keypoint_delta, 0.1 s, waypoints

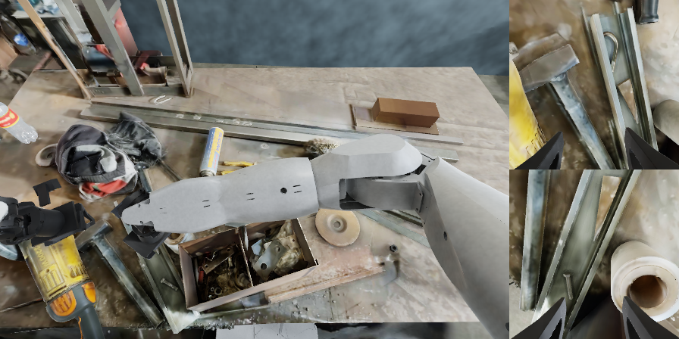R -257 650 184, -24 97 1, 54 12 84, 46. L -441 621 215, 6 96 27, 92 -16 35, 50. Base. Head 0 58. Camera 807, 0 85 53, 100 0 0

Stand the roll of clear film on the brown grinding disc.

R508486517485496478508504518 L500500499504499504496500501 B500500500 E500501
